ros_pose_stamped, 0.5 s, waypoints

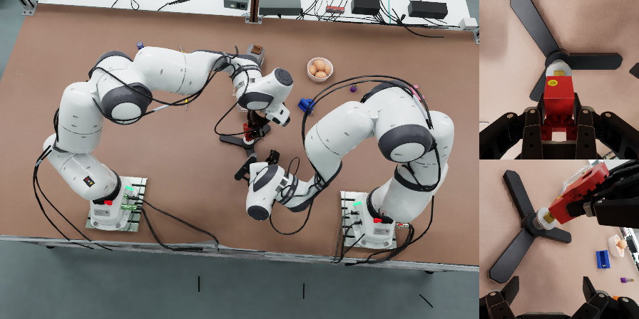R 166 -84 90, 78 -10 -62, 49 -52 70, 88. L 261 -11 133, -9 25 -96, -95 -31 1, 36. Camera -302 10 1276, 36 1 -93, 6 -100 1
right_pose: {position: {x: 0.1660, y: -0.0841, z: 0.0900}, orientation: {x: 0.794, y: 0.420, z: 0.358, w: 0.254}}
right_gripper: {position: 0.0882}
left_pose: {position: {x: 0.2609, y: -0.0114, z: 0.1326}, orientation: {x: -0.801, y: 0.583, z: 0.110, w: 0.075}}
left_gripper: {position: 0.0365}

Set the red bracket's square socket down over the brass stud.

right_pose: {position: {x: 0.1660, y: -0.0842, z: 0.0900}, orientation: {x: 0.795, y: 0.420, z: 0.357, w: 0.254}}
left_pose: {position: {x: 0.2609, y: -0.0114, z: 0.1074}, orientation: {x: -0.801, y: 0.584, z: 0.109, w: 0.074}}
left_gripper: {position: 0.0002}
